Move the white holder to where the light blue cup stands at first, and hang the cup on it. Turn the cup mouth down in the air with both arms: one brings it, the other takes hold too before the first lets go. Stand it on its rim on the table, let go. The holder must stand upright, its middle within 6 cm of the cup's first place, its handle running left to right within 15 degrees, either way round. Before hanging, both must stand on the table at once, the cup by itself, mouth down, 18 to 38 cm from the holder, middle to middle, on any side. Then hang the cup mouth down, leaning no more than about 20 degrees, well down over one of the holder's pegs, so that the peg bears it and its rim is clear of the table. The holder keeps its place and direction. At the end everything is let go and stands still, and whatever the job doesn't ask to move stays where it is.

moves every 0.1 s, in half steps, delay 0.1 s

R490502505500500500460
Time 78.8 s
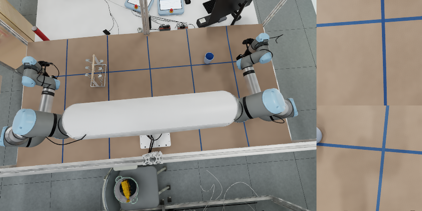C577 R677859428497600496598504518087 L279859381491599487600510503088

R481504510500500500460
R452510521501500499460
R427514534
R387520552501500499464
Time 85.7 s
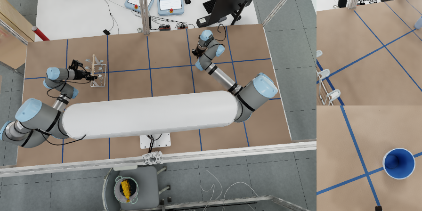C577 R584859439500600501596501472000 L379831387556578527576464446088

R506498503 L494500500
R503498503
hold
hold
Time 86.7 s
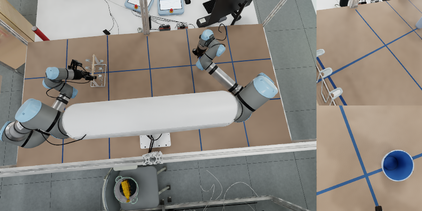C577 R585859439499600501596501473000 L378831387556578527576464447088

R561528509499500499540
R593544516499500499531
R617556519499500499515
R619570520
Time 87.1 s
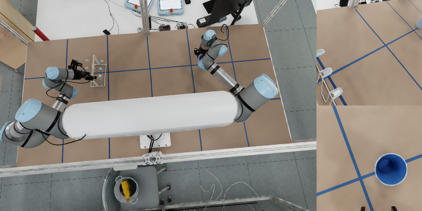C577 R591862440500600501596500473040 L378831387556578527576464447088

R617582519
R594584515
R576584511
R551570506
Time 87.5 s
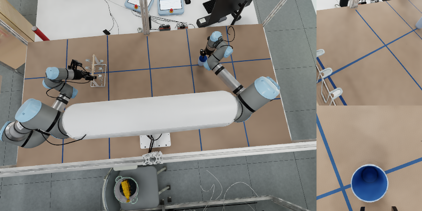C577 R605871443500600500596500473041 L378831387556578527576464446088

R534556504
R518540500
R508526500
R504516498
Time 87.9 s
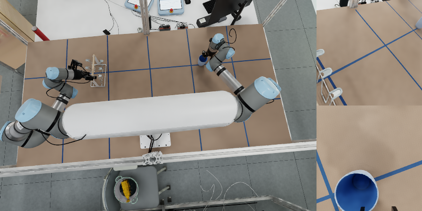C577 R610877444500600500596500473041 L378831387556578527576464446088

R501508499
R501506499
hold
hold
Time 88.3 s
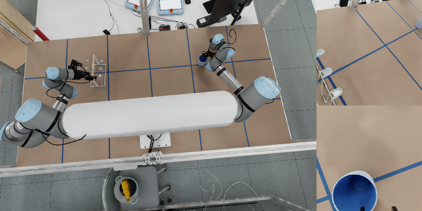C577 R610879444500600500596500473041 L378831387556578527576464446088

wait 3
R502506507
R502516513
R504532522
R503546527
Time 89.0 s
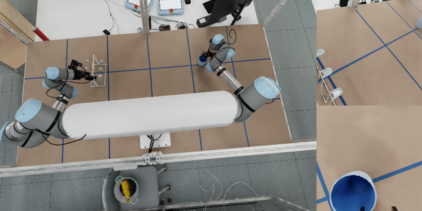C577 R611880444500600500596500473041 L378831387556578527576464446088

R503548527
R503546524
R501532517
R499520510
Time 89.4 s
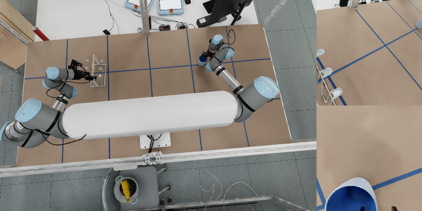C577 R612886447500600500596500473041 L378831387556578527576464446088

R499510507
R497504503
hold
hold
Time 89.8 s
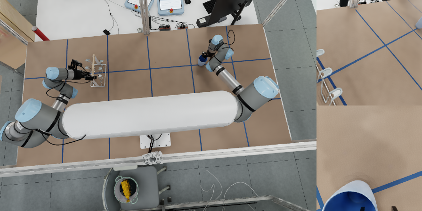C577 R612887448500600500596500473041 L378831387556578527576464446088

hold
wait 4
R501502501499500501460 L506500500
R501502501499500501460 L510498501501500499500
R501502501499500501460 L527496503505502497500
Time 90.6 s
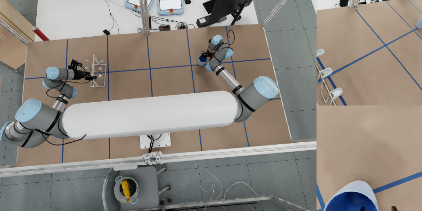C577 R611888448500600500596500473041 L378831387556578527576464447088

R501502501 L543494506508504494500
R501502501500500500469 L567490509511506491500
R501502501500500500485 L586488512515508489500
R501492501500500500494 L610486515519510485500
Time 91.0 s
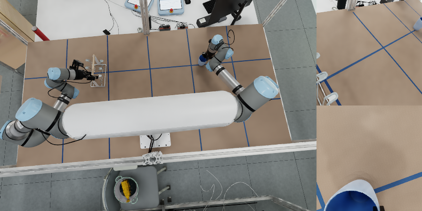C577 R611888448499600500596500473006 L382830388558577529575464445088

R501480499500500500494 L628484516523510483500
R496452496500500500494 L647486516526512480500
R488426495 L658486515530512479500
R468406485501506499494 L665490511531514477500
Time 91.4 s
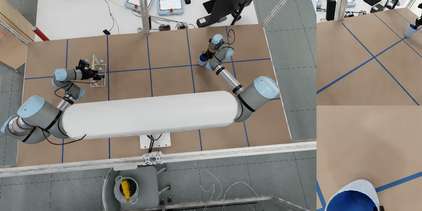C577 R611885448499600500596501473006 L399829390564569533570465438088

R451394477501510499495 L670492508534514477500
R417394463501520499495 L672498503535512475500
R388400451500528500495 L670504499537512477500
R358406440501534501495 L670512494538512475500
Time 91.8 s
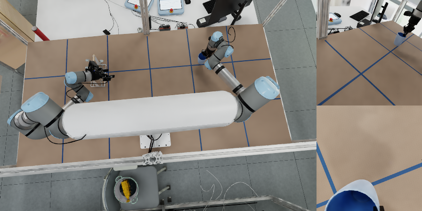C577 R606874446500600500595500469006 L416828391572559538564467430088

R335412427501538501495 L668516489540512474500
R320416422501540501495 L668522489541510475500
R313418418501542501495 L668524489541510475500
R310418415501542501495 L666526498541508475500
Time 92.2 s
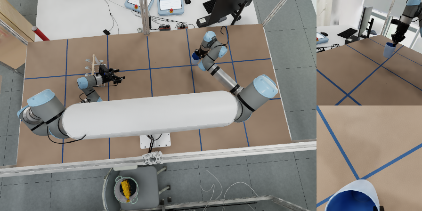C577 R587863438499600501589501455005 L437830391579545542557473422088

R308418414501542501495 L666526507543506476500
R308418414501544501495 L664524518543506476500
R308418414501544501495 L663524528541504478500
R308418414501544501495 L658520540538502478500
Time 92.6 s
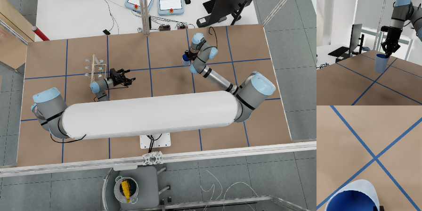C577 R564853429499600501580502440005 L456833391584529546552482416088

R307418413501544501495 L654518547537502480500
R310420415501542501495 L642516552533502481500
R313420415501542501495 L629514554529502483500
R327426423501538501495 L613510550526500486500
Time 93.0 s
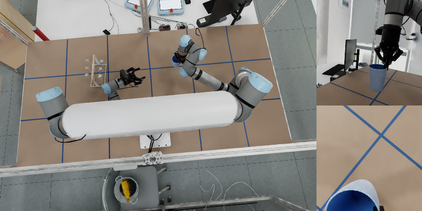C577 R541844419499600502568503427005 L475836397586514549550491414088

R340432427501536501495 L599508548522500487500
R365442438500530503495 L582506541519500490500
R387450447500526503495 L568504535516500491500
R416464459501520501495 L551504527512500492500
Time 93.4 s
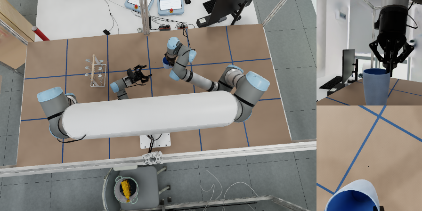C577 R522835411498600503556503417005 L487837403587505549550497413088

R436474470500514500495 L536502519510500495500
R459484480500508500495 L525502511505500497500
R477492487 L516500506
R488496492 L509500502
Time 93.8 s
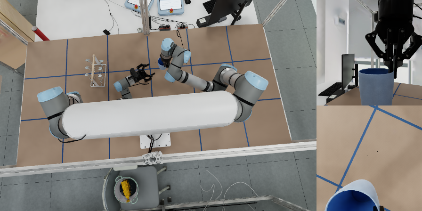C577 R513832407498600503550504414005 L492838406587501550550500413088

R494498495 L504500501
R497500495
R498500496
hold
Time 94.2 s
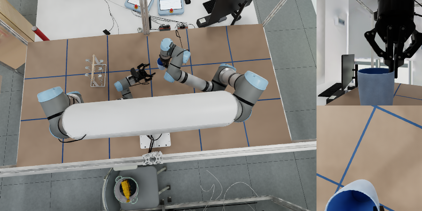C577 R512831407498600503550504413005 L493838406587500550550500413088

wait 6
L509500505
L519500509
L539498522499500499500
L560498532497500497500
L572498540
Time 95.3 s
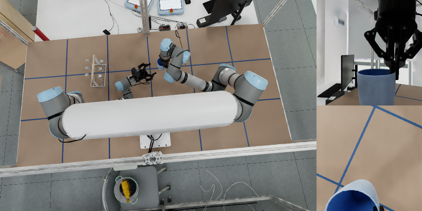C577 R512831406498600503550504413005 L495838407587500549549500413088

L579498547
L581498548
L581498548
L567498542
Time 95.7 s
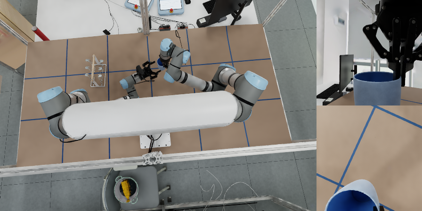C577 R512831406498600503550504413005 L504838412587500549549498413088

L554498535
L535498524
L521498516
L510498509
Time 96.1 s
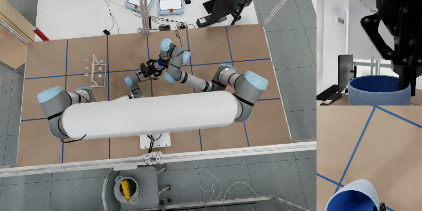C577 R512831406498600503550504413005 L511838416587500549549498413088

L505498507
L502498504
hold
hold
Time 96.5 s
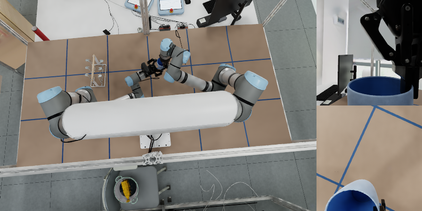C577 R512831406498600503550504413005 L512838417587500549549498413088

L500498503500500500460
L501500501500500500460
L501500501500500500460
hold
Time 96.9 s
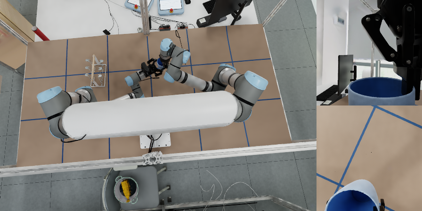C577 R512831407498600503550504413005 L512837417587500549549498413082

L500500503500498500460
R498502496 L500500503500498500460
R498502496 L500500503500498500460
R498502496
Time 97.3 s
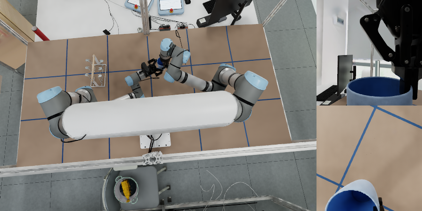C577 R512831407498600504550504413005 L512837417587500549549498413076

R498502496
R498502496
R498502496
R498502496
R498502496
R498502496
R498502496
R498498496500500500540
R498496496500500500540
R498486496500500500540
R498476496499500499540
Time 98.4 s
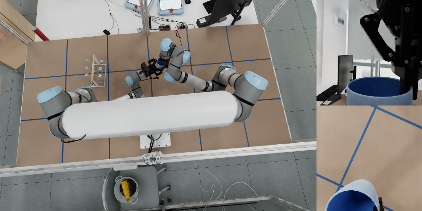C577 R512831407498600504550504413009 L512837417587499550550498413076

R497448497497500500540
R499424499496500499540
R490414505496500499540 L500502500493500496490
R482412511496500499540 L500502497487500494490
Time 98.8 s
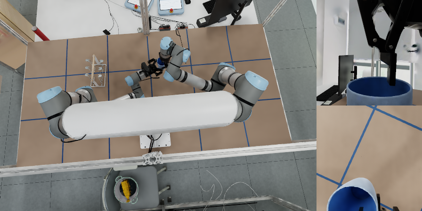C577 R512826407499600503550503413048 L512837417587499550550498413076

R466428523496500499537 L500502497468500482490
R454448534496500496524 L500502497450500472490
R455466535497500497508 L500500497420500455490
R458480532 L500502497398502440490
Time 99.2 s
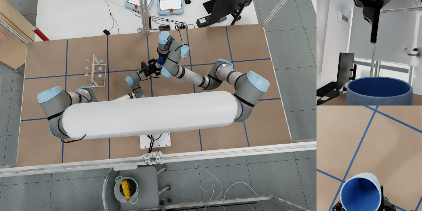C577 R509818409499600501550501413086 L512837417587500550549485414076

R470488521 L500502497376502429490
R480494514 L499502499360502420490
R488496508 L499502499351502415490
R493496505 L499500499346500411490
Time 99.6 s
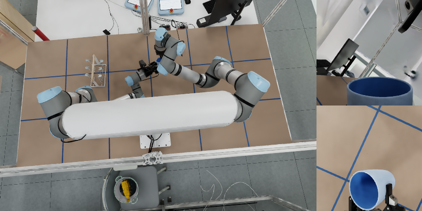C577 R505816412500600500550500413087 L513838417587500550538435434076

R496496502 L500498500344500411490
R497496500 L500498500341500408490
L500498500336500407490
L500498500335500406490
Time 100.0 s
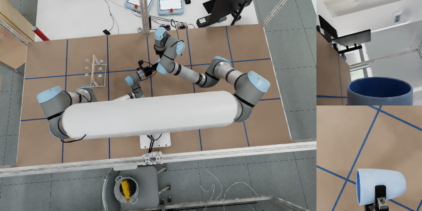C577 R505816412500600500550500413087 L513838417587500550508401486076

L500498500332500403490
L497498500329500400490
L497498500330500402490
L497500500332500403490
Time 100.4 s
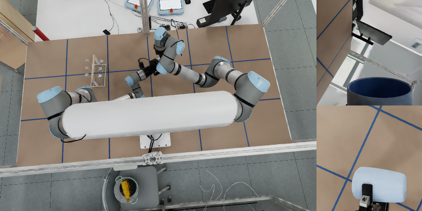C577 R504815412500600500550500413087 L513838417587500550474414545076

L497500500346500411490
L497500500360500420490
L497500500390500437490
L497502500418500453490
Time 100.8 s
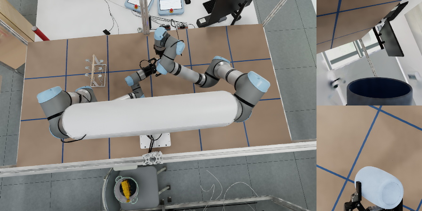C577 R504815412500600500550500413087 L513837417587500550453467582076

L497502500449500470490
L499502499472500483490
L499500499485500492490
L499502499493500496490
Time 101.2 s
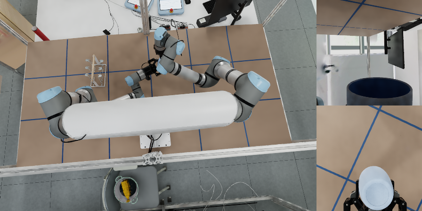C577 R504815412500600500550500413087 L513837417587500550450497587076

hold
hold
hold
hold
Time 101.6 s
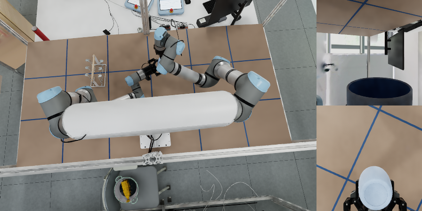C577 R504815412500600500550500413087 L512838417587500550450500587076

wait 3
R503506503
R507512507
R515530511
R519546515
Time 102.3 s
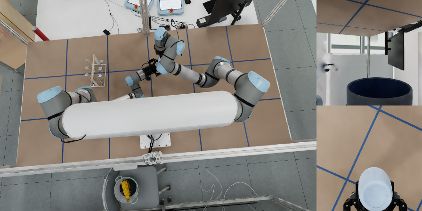C577 R505816412500600500550500413087 L512838417587500550450500587076

R519558515
R516564512
R512558508
R507548504
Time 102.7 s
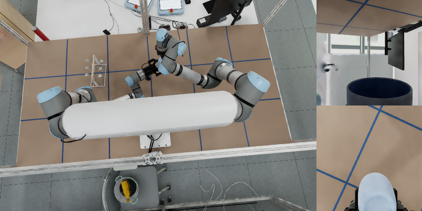C577 R507822414500600500550500413087 L512838417587500550450500587076

R504532501
R500520500
R500512500
R499506499
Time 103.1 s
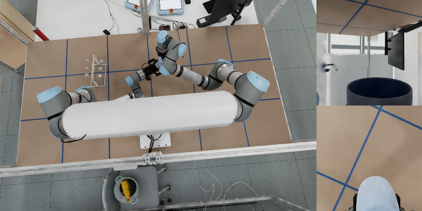C577 R508826415500600500550500413087 L512838417587500550450500587076

R499504499
hold
hold
R499504499499500499460
R499506499499500499460
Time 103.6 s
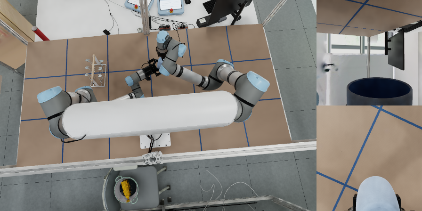C577 R508827415500600500550500413087 L512838417587500550450500587076

R500504500499500499460
hold
R500500500499500501460
R499500499499500501460
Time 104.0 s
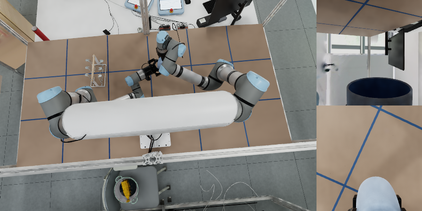C577 R508828415501600500550499413064 L512838417587500550450500587076

R499498499499500501460
R500498500499500501460 L497498500500500500514
R501498501 L496498499500500500512
R504498501 L490498496500500500512
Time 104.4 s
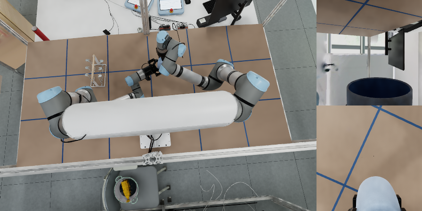C577 R508828415500600499550499413064 L512838417587500550450500587076

R504498501 L484498494500500500512
R516500509 L464500481500500500510
R525498514 L445502472
R551502524 L410500457
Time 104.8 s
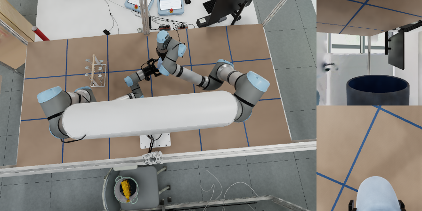C577 R508828415500600499550499413064 L511837416587500550450500587088

R573504533 L381498447
R601518528 L346492450512502529500
R620530522 L316486459523504555500
R637552497 L298478477534510582500
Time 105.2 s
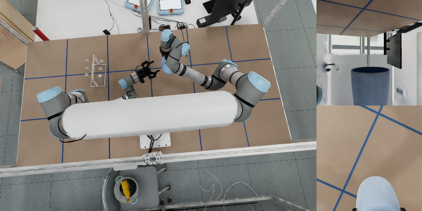C577 R516829418500600499550499413064 L498837411587502550450498587088

R647570476 L284472492542514597500
R656588455 L278468499544522604500
R663600442 L275466505544528607500
R666608431 L272468505541536607500
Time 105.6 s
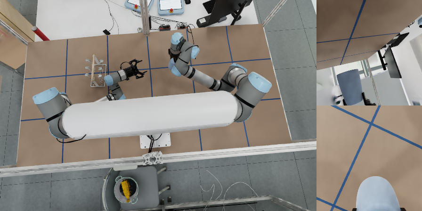C577 R533837416500600499550499413064 L473834410584526548462466586088

R667612424 L271470507538542607500
R670614421 L270478508534550606500
R670614421 L268486507533558604500
R671616420 L268498507527566602500
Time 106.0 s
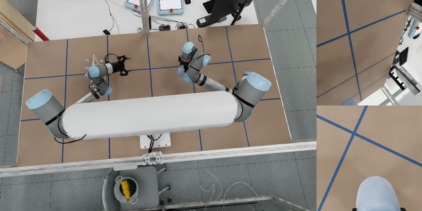C577 R553851407500600499550499413064 L446831411573554542497442581088

R670616421 L268508507524570599500
R667614421 L270522508518576597500
R663612423 L272534508514580593500
R646604433 L275546508506586589500
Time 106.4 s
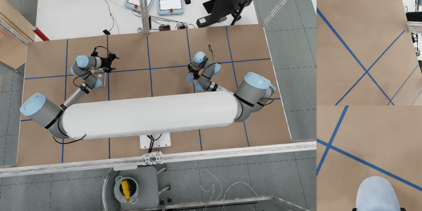C577 R574866398500600499550499413064 L419832413554578531544442568088

R634598440 L275558508500590586500
R612588453 L275568508493594583500
R593580462 L272574508489598581500
R568562475 L281578508483598576500
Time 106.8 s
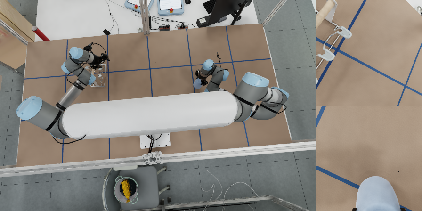C577 R590878391500600499550499413064 L395838415533593519580462547088

R549548482 L289582507478596572500
R531530490 L312586506478580558500
R518518495 L336588503480564544500
R510508498 L371586500485544529500
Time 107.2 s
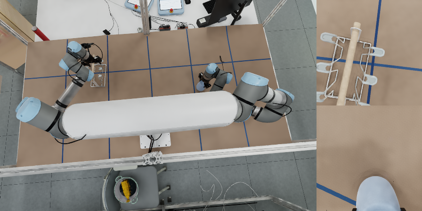C577 R597885388500600499550499413064 L372847416510599506598490516088

R506504500 L399584498491526516500
L429570498495514509500
L452558497496506504500
L471540496
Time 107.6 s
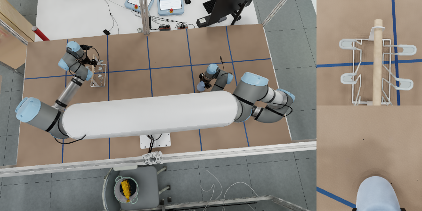C577 R598886388500600499550499413064 L359857417501600500600499502088

L484524497
L490514496
L494508497
L497506497
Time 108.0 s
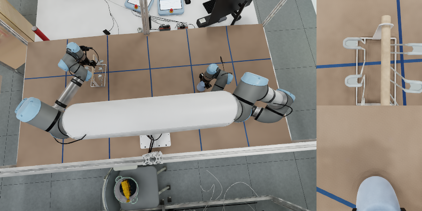C577 R598886388500600499550499413064 L356860417500600500600500501088

L497504497
R497498500 L500504497
L500502497
hold
